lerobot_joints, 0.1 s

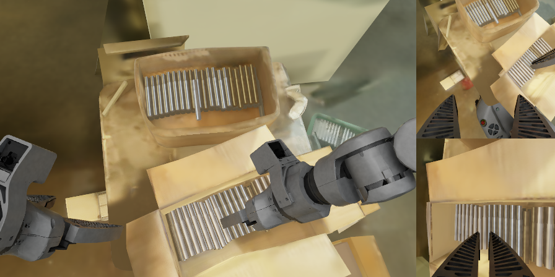R joints 22 -54 -93 -90 129 -60 -19, 433 -90 796, -8 46 -88, 25 -85 -47, 18. L joints -24 65 73 -110 -150 71 59, 450 160 936, 11 -24 -96, -46 -87 17, 119. Base. Camera 375 -14 1508, 31 -6 -95, -10 -99 3
{"right_j1.pos": 22.1, "right_j2.pos": -53.8, "right_j3.pos": -93.4, "right_j4.pos": -89.6, "right_j5.pos": 128.7, "right_j6.pos": -59.7, "right_j7.pos": -18.5, "right_grip.pos": 15, "left_j1.pos": -24.0, "left_j2.pos": 64.7, "left_j3.pos": 73.1, "left_j4.pos": -109.6, "left_j5.pos": -150.5, "left_j6.pos": 70.9, "left_j7.pos": 58.7, "left_grip.pos": 99, "forward.pos": 0.0, "left.pos": 0.0, "turn_left.pos": 0.0}

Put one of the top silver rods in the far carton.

{"right_j1.pos": 22.0, "right_j2.pos": -53.3, "right_j3.pos": -93.5, "right_j4.pos": -89.0, "right_j5.pos": 128.6, "right_j6.pos": -59.5, "right_j7.pos": -18.4, "right_grip.pos": 15, "left_j1.pos": -24.0, "left_j2.pos": 64.7, "left_j3.pos": 73.1, "left_j4.pos": -109.6, "left_j5.pos": -150.5, "left_j6.pos": 70.9, "left_j7.pos": 58.7, "left_grip.pos": 99, "forward.pos": 0.0, "left.pos": 0.0, "turn_left.pos": 0.0}
